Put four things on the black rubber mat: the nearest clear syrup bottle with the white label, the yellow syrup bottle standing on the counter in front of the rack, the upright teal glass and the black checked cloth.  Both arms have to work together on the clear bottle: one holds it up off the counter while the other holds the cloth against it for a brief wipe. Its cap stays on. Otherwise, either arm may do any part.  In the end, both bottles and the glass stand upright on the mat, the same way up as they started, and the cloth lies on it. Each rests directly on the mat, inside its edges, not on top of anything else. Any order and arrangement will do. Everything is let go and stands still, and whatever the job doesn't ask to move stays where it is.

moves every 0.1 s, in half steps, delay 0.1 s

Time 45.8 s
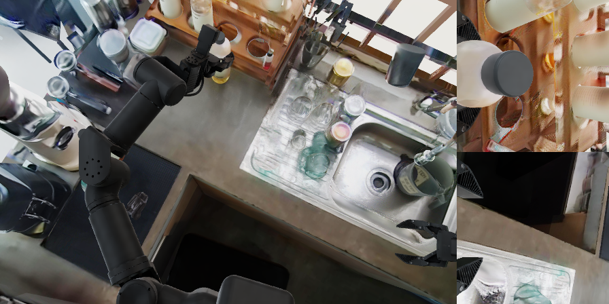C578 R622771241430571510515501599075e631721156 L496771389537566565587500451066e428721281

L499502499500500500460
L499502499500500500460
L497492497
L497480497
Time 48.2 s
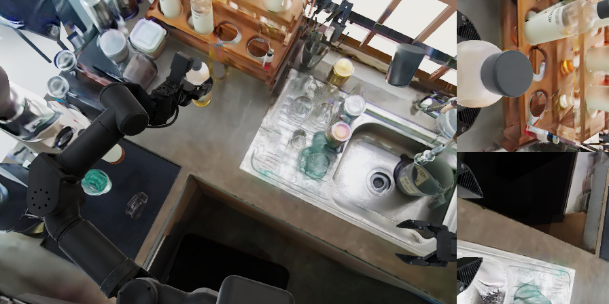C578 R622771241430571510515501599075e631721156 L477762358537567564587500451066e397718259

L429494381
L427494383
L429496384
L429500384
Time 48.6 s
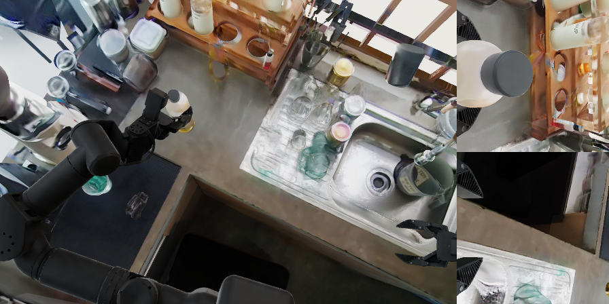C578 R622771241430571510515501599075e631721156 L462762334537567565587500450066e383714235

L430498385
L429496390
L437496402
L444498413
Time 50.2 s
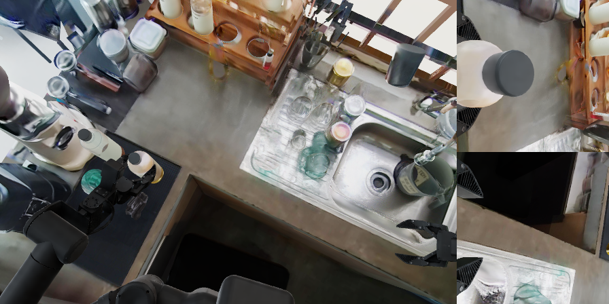C578 R622771241430571510515501599075e631721156 L439769297537566565587500451066e382715182

hold
L500502497497500500540
L498500496497500500540
L497500495500500500540
L495502493500500500524
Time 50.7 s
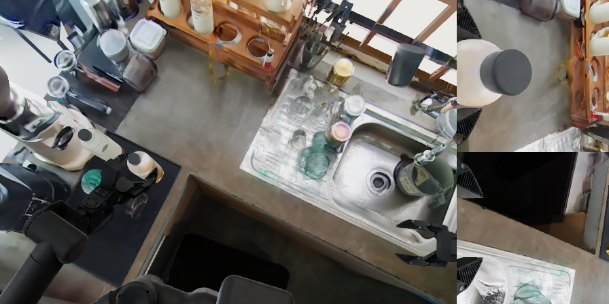C578 R622771241430571510515501599075e631721156 L439769297537567565587500451099e382715181

L492500485499500501509
L489498479
L478496462497500503500
L468496445
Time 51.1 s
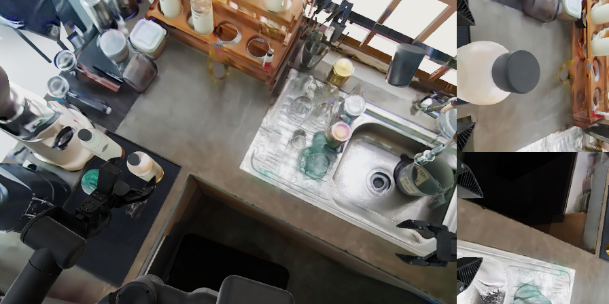C578 R622771241430571510515501599075e631721156 L437768292537567564587500450108e385715175

L467494447496498502500
L472494454
L480496469
L486498480
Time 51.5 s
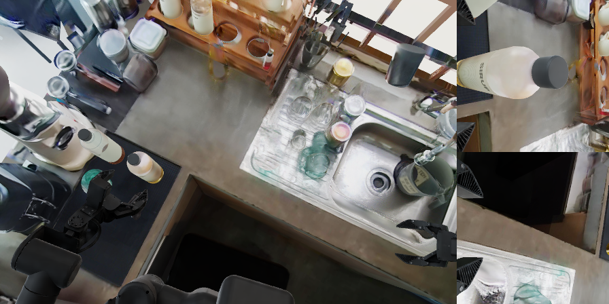C578 R622771241430571510515501599075e631721156 L431767283536569563587500451108e391715165

L495500490
L497500495
hold
Le496506504
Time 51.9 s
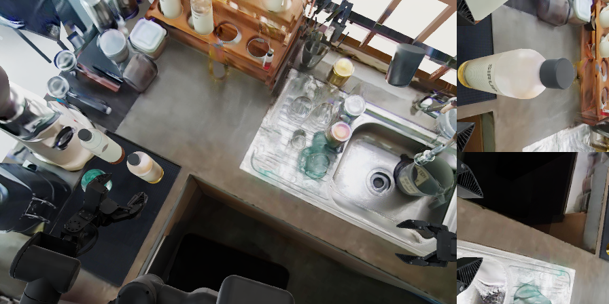C578 R622771241430571510515501599075e631721156 L431767282536569563587500451108e393715162

Le495506506
hold
hold
hold
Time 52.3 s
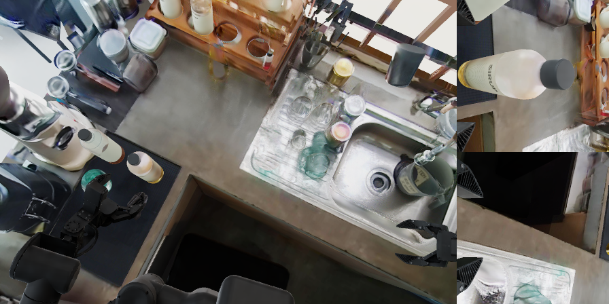C578 R622771241430571510515501599075e631721156 L431767282536569563587500451108e393716162

hold
hold
hold
hold
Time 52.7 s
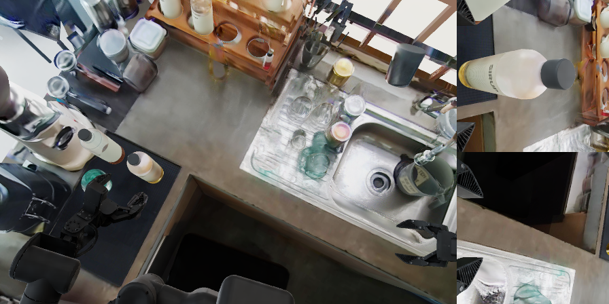C578 R622771241430571510515501599075e631721156 L430767282536569563587500451108e393716162

hold
hold
hold
hold
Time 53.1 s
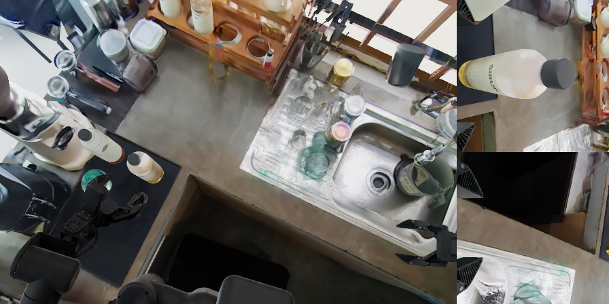C578 R622771241430571510515501599075e631721156 L431767282536569563587500451108e393716162

hold
hold
hold
hold
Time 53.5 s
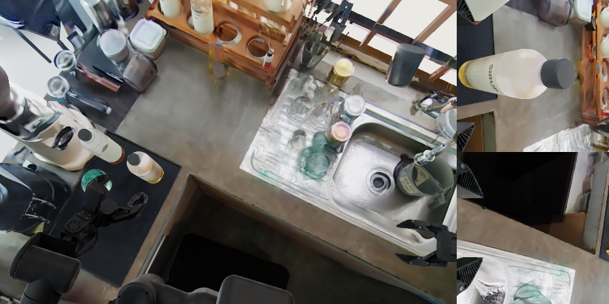C578 R622771241430571510515501599075e631721156 L431767282536569563587500451108e393716162

done
